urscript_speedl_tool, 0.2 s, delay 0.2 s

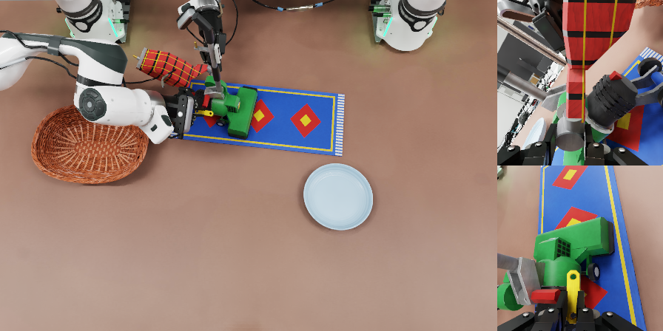R -159 928 496, 53 77 35, -17 50 -85, 14. L -117 928 641, 12 24 -96, -56 82 14, 31. Camera 1039, -2 94 33, 100 2 0

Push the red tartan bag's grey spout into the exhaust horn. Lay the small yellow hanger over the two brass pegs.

speedl(in_tool([-0.002, -0.005, 0.000, 0.01, 0.00, -0.02]), a=5) # right
rq_move(254) # right
speedl(in_tool([0.010, 0.000, 0.026, 0.00, 0.00, 0.00]), a=5) # left
rq_move(255) # left
